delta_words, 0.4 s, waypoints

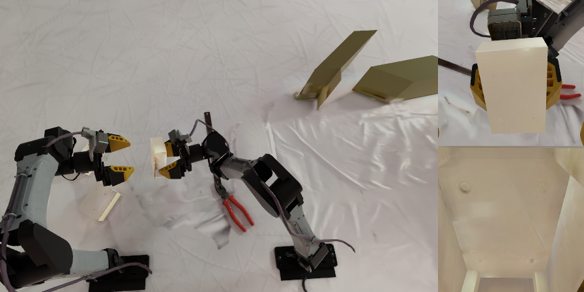R -186 711 248, -94 -13 -32, -34 35 87, 67. L -268 647 245, 92 30 26, 34 -27 -90, 93. Camera 886, 0 92 39, 100 0 0

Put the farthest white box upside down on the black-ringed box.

R tipaway 0 close 21 L right 77 down 29 away 17 tipnear 4 ccw 1 tipright 1 open 1
